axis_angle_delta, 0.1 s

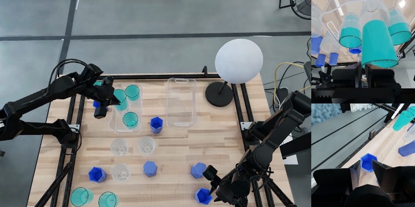R -279 -204 138, -44 50 -74, 72 69 4, 26. L 109 191 210, -5 -71 -71, 99 -11 4, 6. Camera -285 20 1018, 43 0 -90, -1 -100 -1

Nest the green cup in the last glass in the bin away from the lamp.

right position: -0.4 -0.2 -0.6; rotation: -0.23 -0.25 0.94 1.2; gripper: 2.7
left position: 0.2 0.1 -0.4; rotation: -0.62 -0.54 -0.57 0.3; gripper: 0.0
